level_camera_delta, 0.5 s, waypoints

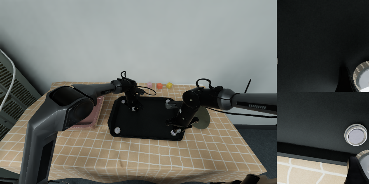R 193 467 234, 0 100 -4, 99 0 12, 29. L -26 518 399, 9 99 13, 84 0 -54, 44. Camera 534, 0 68 73, 100 0 0

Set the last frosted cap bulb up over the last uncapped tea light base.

R500500500500500500494 L499500501500500500480
